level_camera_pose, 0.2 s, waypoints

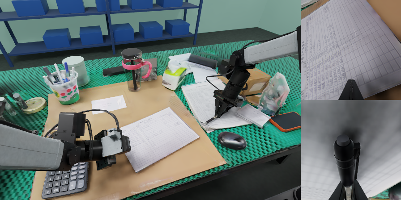R 283 486 510, -31 93 -22, 57 -1 -82, 9. L -80 462 327, 73 53 44, 23 42 -88, 0. Camera 512, 0 63 78, 100 0 0
R571621377469593478557499418009 L480616332573553544523542412000

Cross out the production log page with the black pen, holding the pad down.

R571612378470593478557499418000 L480615332573553544523542412000
